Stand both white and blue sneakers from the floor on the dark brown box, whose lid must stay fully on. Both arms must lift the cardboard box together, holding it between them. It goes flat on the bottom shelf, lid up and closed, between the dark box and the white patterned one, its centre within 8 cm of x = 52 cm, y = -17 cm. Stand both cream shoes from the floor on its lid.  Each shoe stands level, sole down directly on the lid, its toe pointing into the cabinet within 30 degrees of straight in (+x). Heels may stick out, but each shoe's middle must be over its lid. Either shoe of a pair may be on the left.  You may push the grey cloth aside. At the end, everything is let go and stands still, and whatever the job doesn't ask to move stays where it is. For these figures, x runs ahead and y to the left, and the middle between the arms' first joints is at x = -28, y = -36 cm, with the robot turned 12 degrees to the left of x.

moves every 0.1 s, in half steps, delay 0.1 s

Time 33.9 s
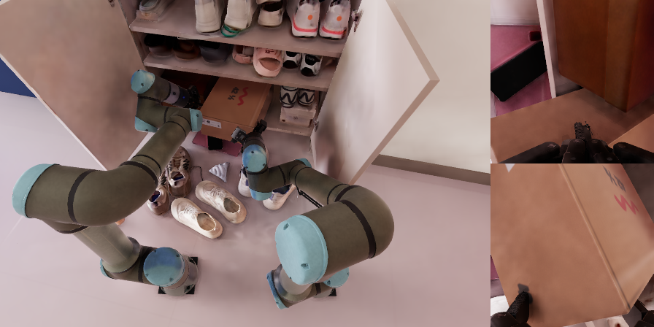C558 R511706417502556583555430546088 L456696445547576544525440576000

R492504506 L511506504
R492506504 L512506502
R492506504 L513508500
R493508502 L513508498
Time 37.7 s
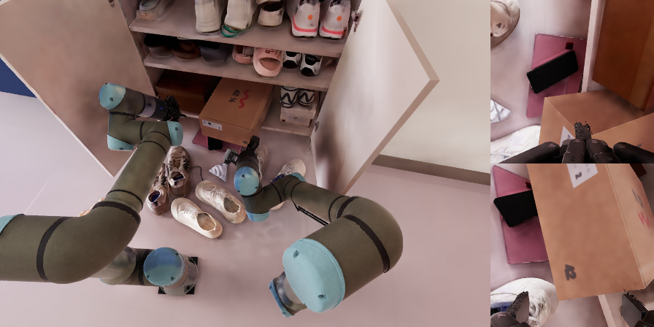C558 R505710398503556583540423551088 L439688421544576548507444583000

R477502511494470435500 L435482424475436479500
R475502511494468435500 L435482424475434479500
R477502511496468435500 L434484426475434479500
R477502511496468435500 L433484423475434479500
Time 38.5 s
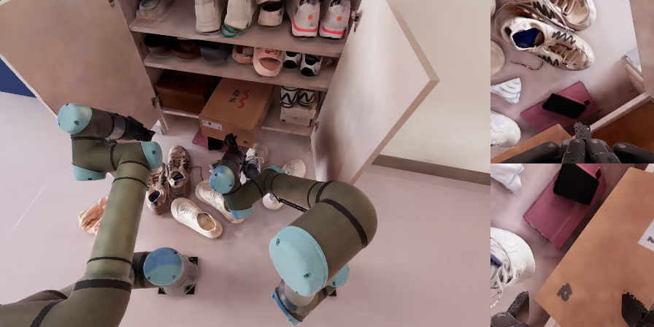C558 R497710402515553583452430553088 L415681392524583551429479567000

R477502511496468435500 L433482423475434479500
R477500513494468435500 L434482426475434479500
R477502511496468435500 L459488453485458487500
R475500513496468435500 L483494482494482494500
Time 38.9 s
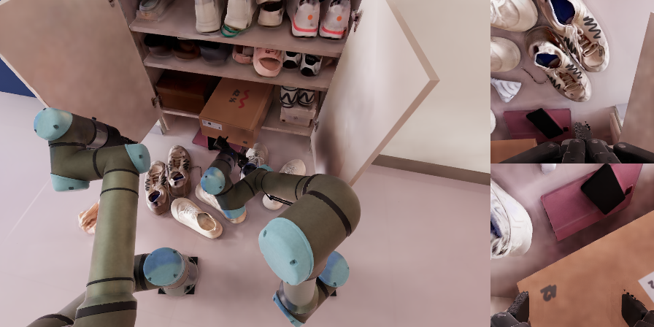C558 R492710404519548585419459541088 L403678378515588545406499534000

R477502513497470440500
R480500516495472444500
R491502528498482461500
R498502537499490478500
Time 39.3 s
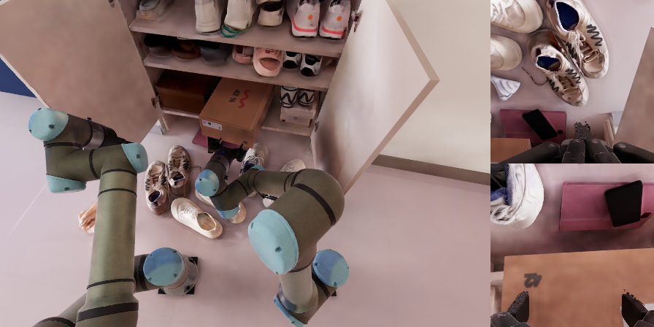C558 R488710407520543588403494525088 L402678377515588545405500531000

R508502547500498494500
R511500550
R512500554
R512502554
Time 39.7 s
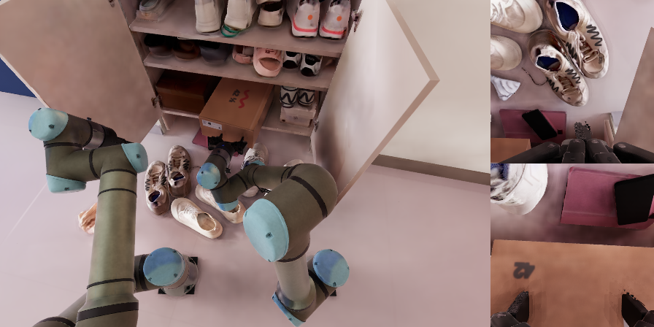C558 R490710416520542588403500522088 L402678377515588545405500530000

R512502559
R515502562
R514502566
R514502566
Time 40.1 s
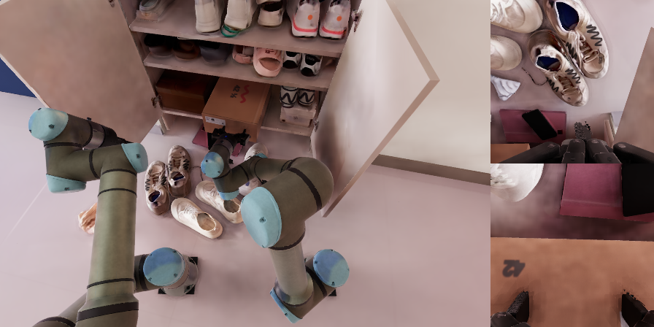C558 R492710426520542588403500522088 L402678377515588545405500530000

R514502566
R516502566
R516502566
R516502566
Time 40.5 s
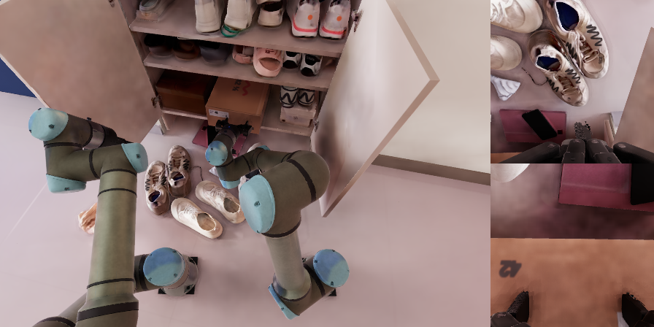C558 R495710438520542589403500522088 L402678377515588545405500530000

R510502541
R504504518
hold
hold
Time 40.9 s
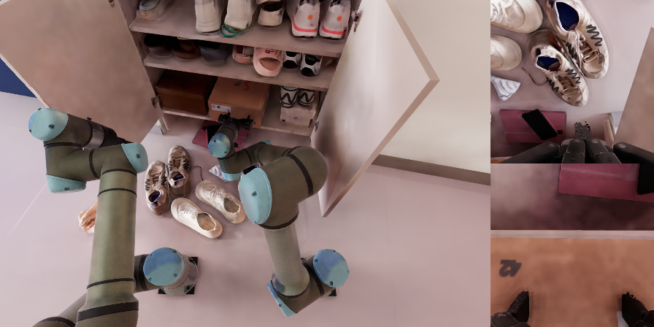C558 R496710445520542589403500522088 L402678377515588545405500530000

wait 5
R494492449494494500460
R485484398487490502460
R479478358482484503460
R479480358482482503470
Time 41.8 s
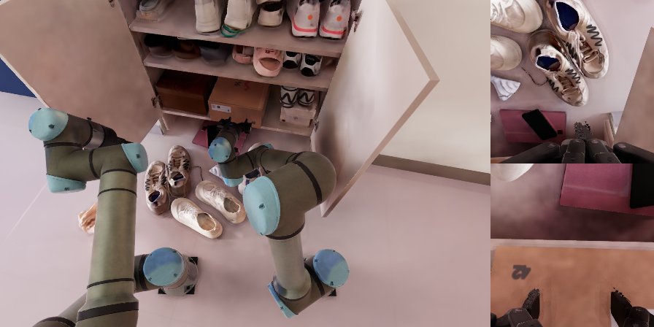C558 R495709434516547587402501518063 L402678377515588545405500530000

R481486359478472501485
R479490358475464500495
R481496359471454499500
R482498357469450498500
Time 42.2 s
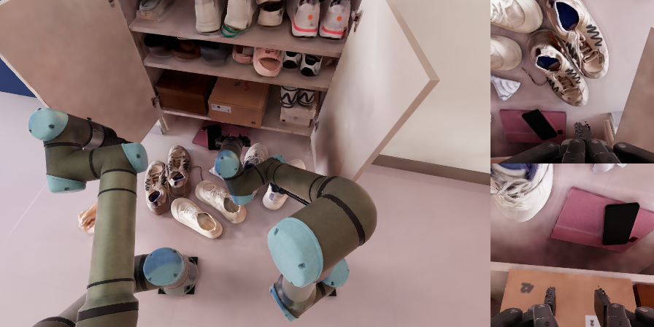C558 R491707408500559581400501499041 L402678377515588545405500530000

R484502358469446498500
R483506360466444499500
R484518368469448498500
R486524377472450497500
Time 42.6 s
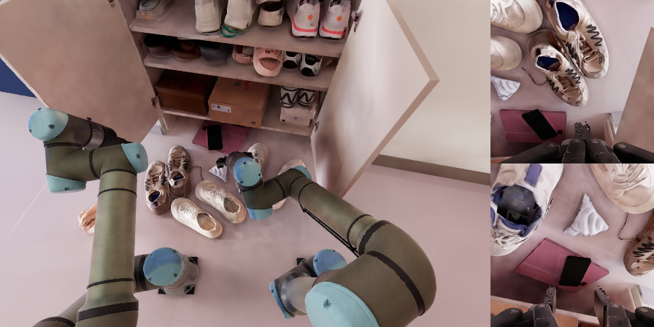C558 R488707382476574562406499465041 L402678377515588545405500530000

R486540390478456497500
R487548399480460498500
R488566414484468497500
R489574425487472496500
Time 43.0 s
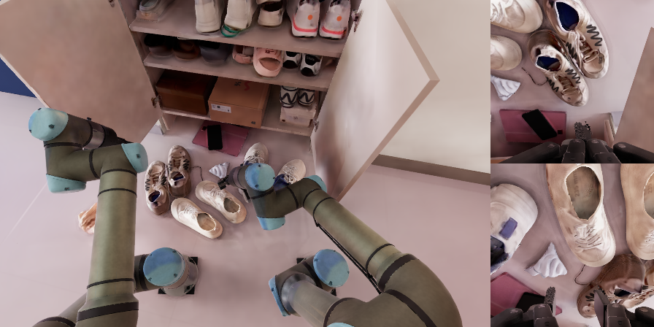C558 R485715363462583542419493441041 L402678377515588545405500530000

R490586436491476497500
R490592442492478497500
R490596446495480496500
R488596446495480496500
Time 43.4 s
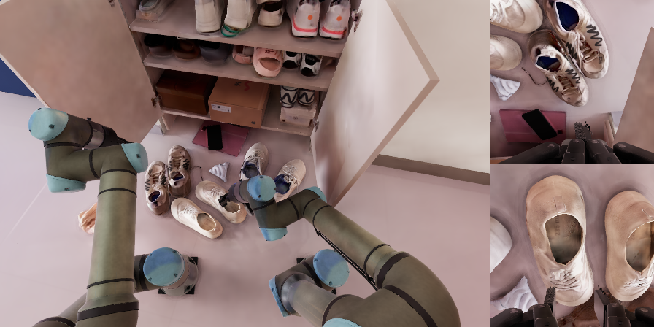C558 R483730351458586531429491430041 L402678377515588545405500530000

R493562464497488497500
R497526484
hold
hold
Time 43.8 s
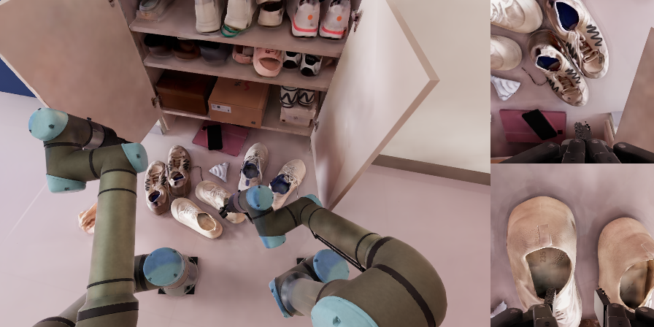C558 R482740346458587527434491426041 L402678377515588545405500530000

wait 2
R496518501500502500500
R492536504500506500500
R493544502500506500500
R496538501
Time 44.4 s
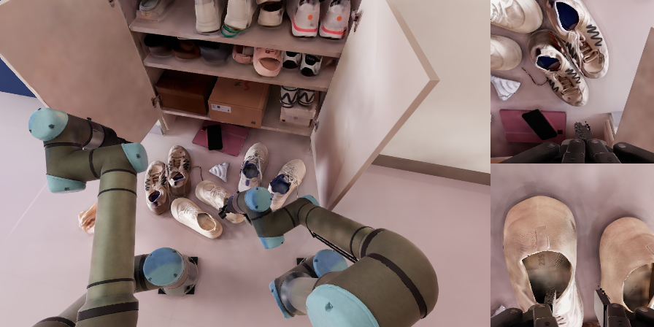C558 R481744346458587528432491427041 L402678377515588545405500530000

R498530499
R498526499
R500522500
R500522500
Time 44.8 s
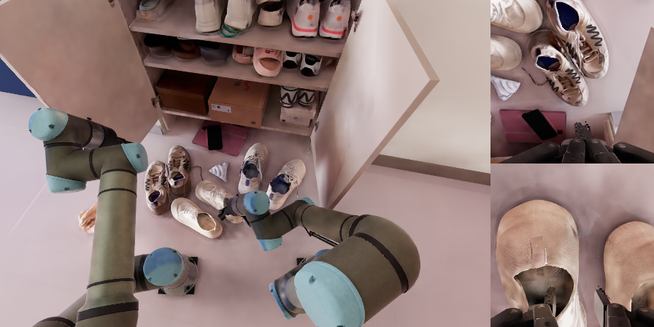C558 R480749347459587528432491427041 L402678377515588545405500530000

R500522500
R500522500
R501522498
R501522498
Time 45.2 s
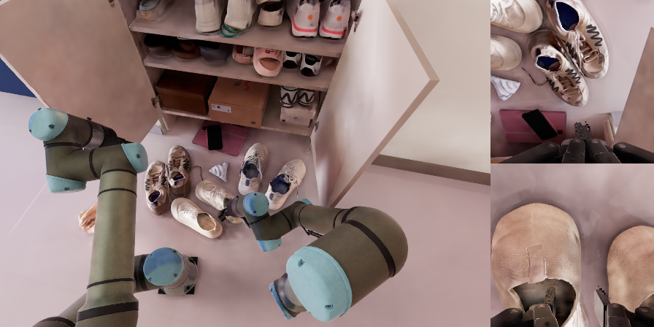C558 R480753347459587528432491427041 L402678377515588545405500530000

R501514498
R500508500
hold
hold
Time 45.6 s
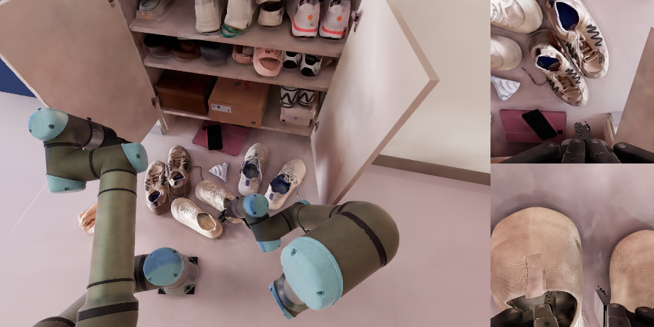C558 R480755347459587528432491427041 L402678377515588545405500530000

hold
hold
R501500498500502500460
R501500498500502500460
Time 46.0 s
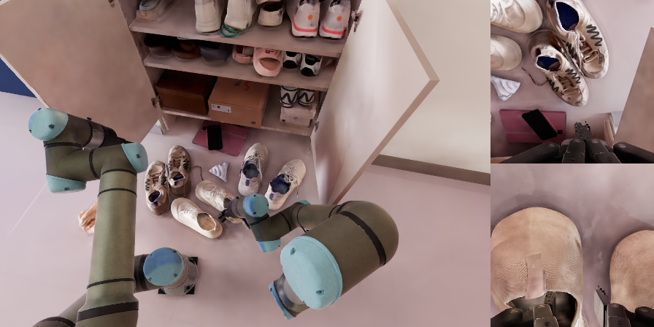C558 R480755347459587528432491428040 L402678377515588545405500530000

R501500498500500500462
R500500500500500500477
R500500500500500500492
R500502500500500500493
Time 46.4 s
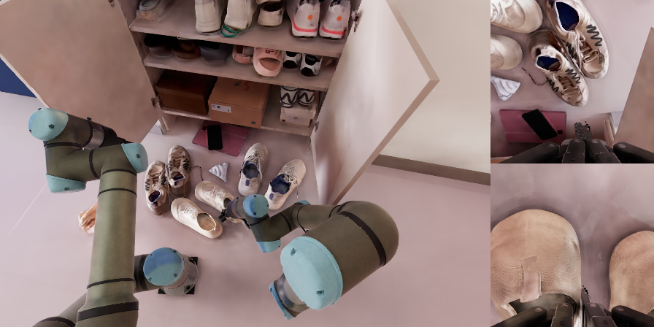C558 R480755347459587528431491428008 L402678377515588545405500530000

R500474500500500500493
R502448501
R501402504500504500493
R499384508500506500493
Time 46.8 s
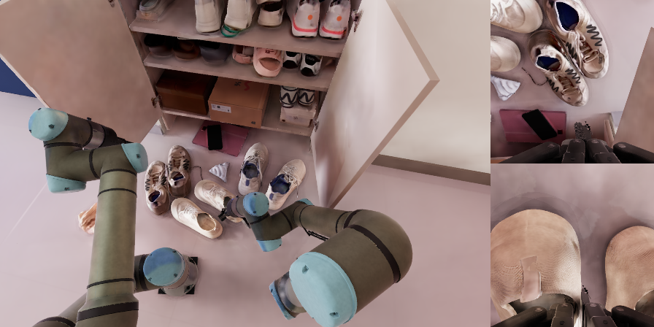C558 R480749346459587528431491428008 L402678377515588545405500530000

R499362510502508501493
R499362508501506503493
R500408506
R499460504
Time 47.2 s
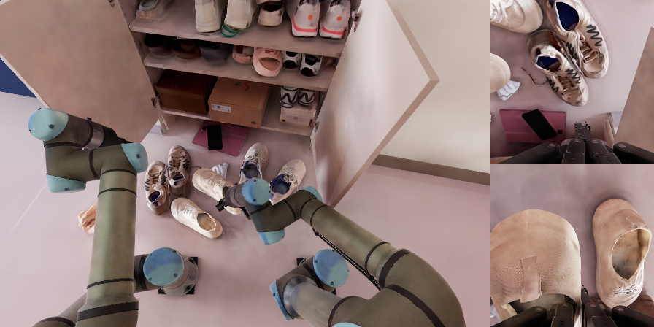C558 R481726348460587530428491431008 L402678377515588545405500530000

hold
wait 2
R501448511500506500493
R503398522500510500493
R508372547500526500493
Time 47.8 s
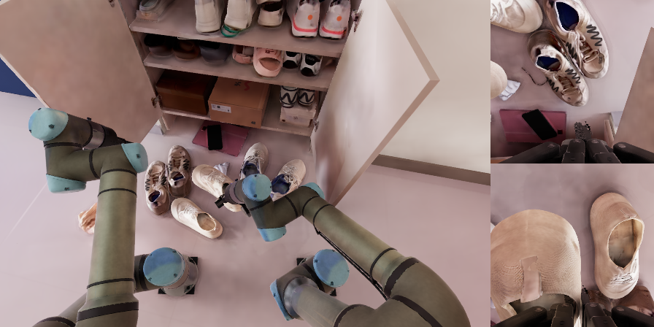C558 R481719349460587530427490432008 L402678377515588545405500530000

R512388561500538500493
R513404582500554500493
R515410589500560500493
R515420600500568500493
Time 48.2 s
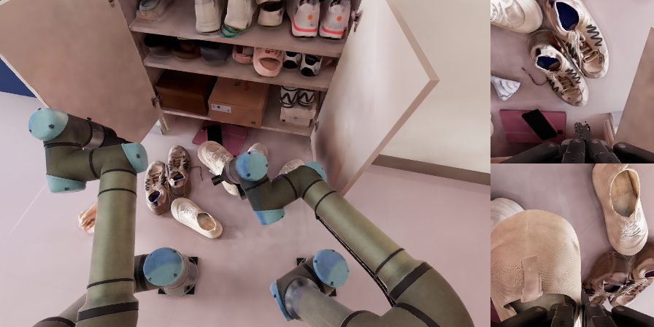C558 R483699361470587539412490454008 L402678377515588545405500530000

R516422604501570498493
R517432607501568498493
R519438607500562500493
R521452608500552500493
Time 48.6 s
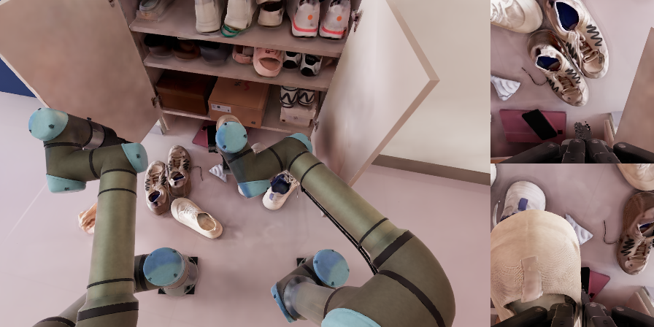C558 R486685380490587549401491495008 L402678377515588545405500530000

R522458613500546500493
R524472613500538500493
R524480613502532501493
R526494614500520500493
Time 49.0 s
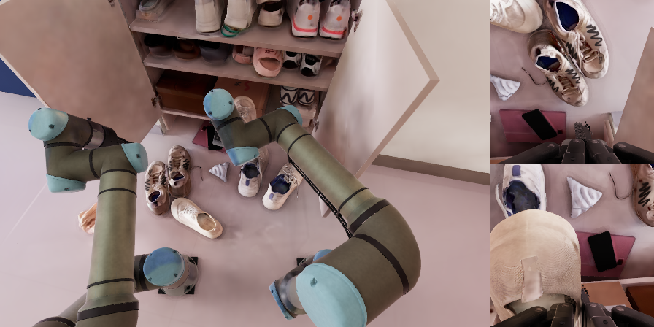C558 R490678401504587550403491523008 L402678377515588545405500530000

R528500614500514500493
R528504614500510500493
R526506614500510500493
R522506604500508500493
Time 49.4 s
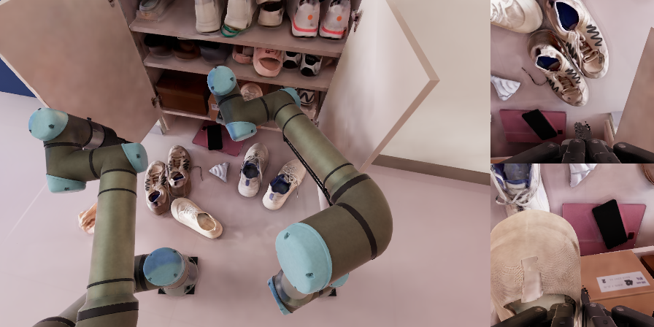C558 R494678421508587549406491533008 L402678377515588545405500530000

R522506594
R518504573
R515504564
R510508546
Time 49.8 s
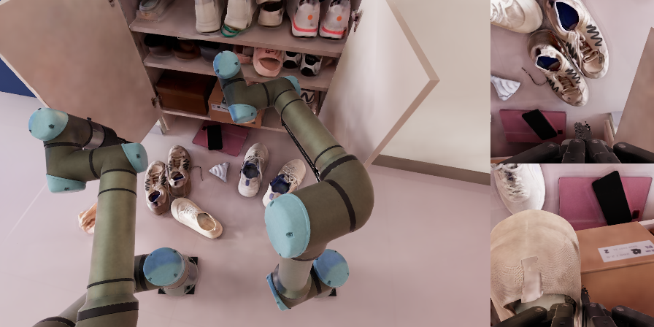C558 R498680438510587549407491535008 L402678377515588545405500530000

R507510536
R504514520
R503516511
R503520505
